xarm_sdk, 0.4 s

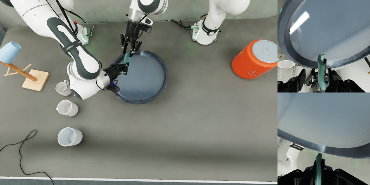R 354 -70 209, -69 58 -43, -49 -81 -32, 10. L 308 -60 251, 62 -29 -72, 58 79 18, 49. Camera 799 40 936, -34 -5 -94, 0 100 -5
right.set_servo_cartesian([353.9, -69.9, 208.6, -143.9, 57.7, 0.8])
right.set_gripper_position(99)
left.set_servo_cartesian([307.6, -59.9, 251.4, 165.9, 41.6, 134.4])
left.set_gripper_position(470)

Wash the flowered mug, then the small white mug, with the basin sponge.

right.set_servo_cartesian([353.9, -76.6, 205.9, -144.8, 56.6, 1.6])
right.set_gripper_position(1)
left.set_servo_cartesian([311.7, -66.6, 246.4, 166.6, 41.4, 134.0])
